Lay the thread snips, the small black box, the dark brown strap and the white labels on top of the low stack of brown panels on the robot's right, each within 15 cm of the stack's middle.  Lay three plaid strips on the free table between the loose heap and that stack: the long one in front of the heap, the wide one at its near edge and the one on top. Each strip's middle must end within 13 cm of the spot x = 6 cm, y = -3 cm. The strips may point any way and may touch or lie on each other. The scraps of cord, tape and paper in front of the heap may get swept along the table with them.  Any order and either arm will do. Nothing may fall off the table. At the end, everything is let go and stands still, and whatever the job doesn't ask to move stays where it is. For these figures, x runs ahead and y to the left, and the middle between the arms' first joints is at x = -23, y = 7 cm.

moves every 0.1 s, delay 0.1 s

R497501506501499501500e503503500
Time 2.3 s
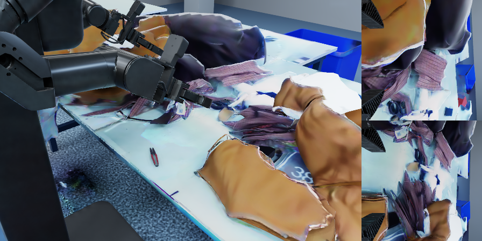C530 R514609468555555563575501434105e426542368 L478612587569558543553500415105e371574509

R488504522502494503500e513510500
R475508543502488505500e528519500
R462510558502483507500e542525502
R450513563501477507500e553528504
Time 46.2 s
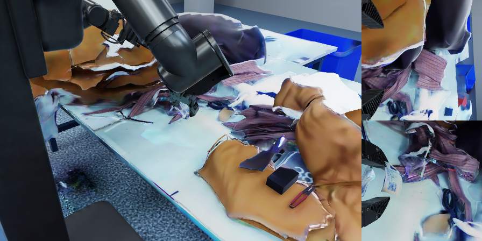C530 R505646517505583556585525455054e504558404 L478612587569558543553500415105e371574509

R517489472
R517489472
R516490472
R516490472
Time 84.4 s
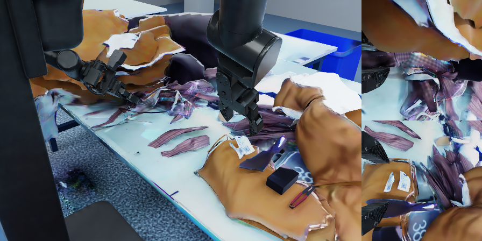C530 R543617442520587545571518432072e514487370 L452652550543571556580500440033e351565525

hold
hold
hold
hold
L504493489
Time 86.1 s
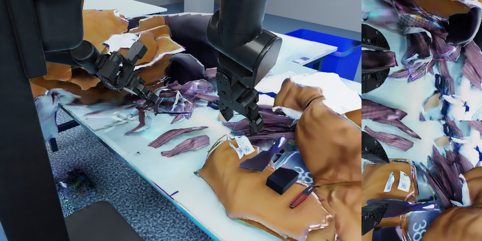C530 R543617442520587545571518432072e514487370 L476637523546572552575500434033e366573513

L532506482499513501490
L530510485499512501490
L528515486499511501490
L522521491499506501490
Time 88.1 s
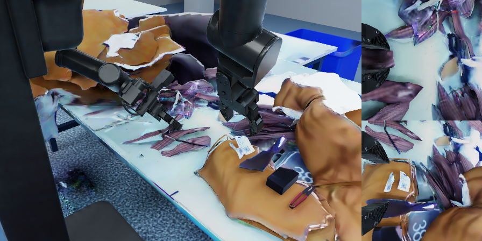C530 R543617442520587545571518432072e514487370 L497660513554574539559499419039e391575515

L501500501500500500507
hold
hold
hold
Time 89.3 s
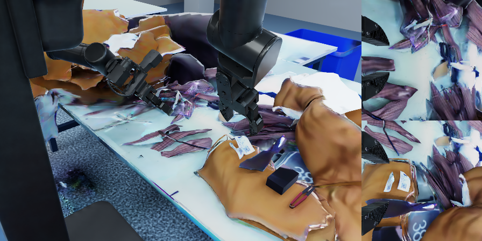C530 R543617442520587545571518432072e514487370 L487640511554575539559500419051e379573524

L483468502
L491483501
L497495500
hold
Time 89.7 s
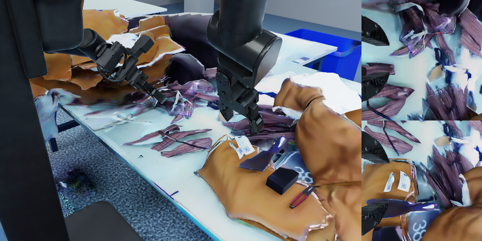C530 R543617442520587545571518432072e514487370 L482630512554574539559499419051e373572528

hold
hold
hold
hold
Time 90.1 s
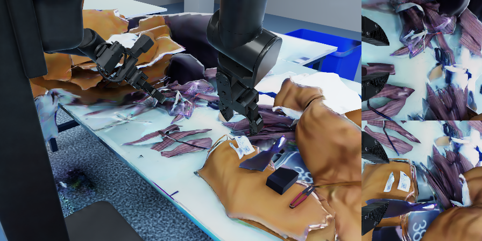C530 R543617442520587545571518432072e514487370 L481630512554574539559499419051e373572528

hold
hold
hold
hold
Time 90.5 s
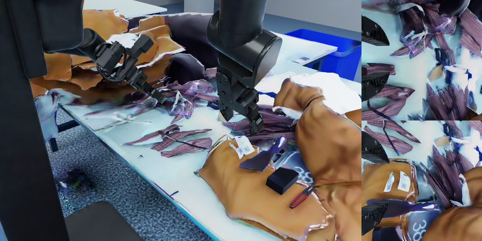C530 R543617442520587545571518432072e514487370 L481630512554574539559499419051e373572528

hold
hold
hold
hold
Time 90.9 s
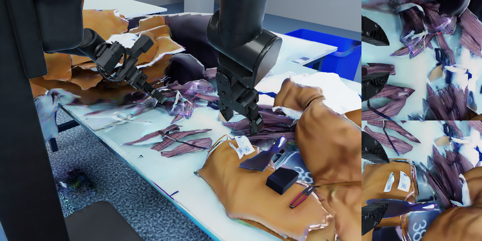C530 R543617442520587545571518432072e514487370 L481630512554574539559499419051e373572528

done
